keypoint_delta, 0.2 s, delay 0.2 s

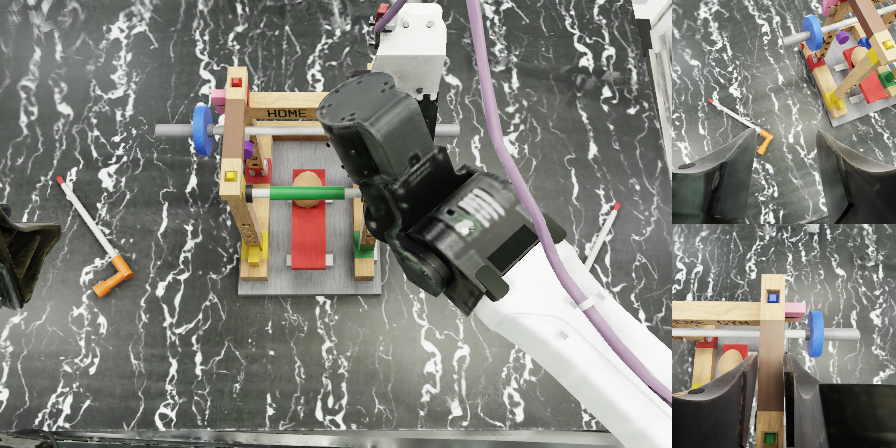R 53 527 302, -1 49 87, 100 1 1, 20. L -260 477 174, 32 45 83, 94 -7 -33, 45. Camera 803, 2 94 34, 100 -2 0

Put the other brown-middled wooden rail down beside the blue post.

R501507499513503499487502499 L500500500504500498495500501
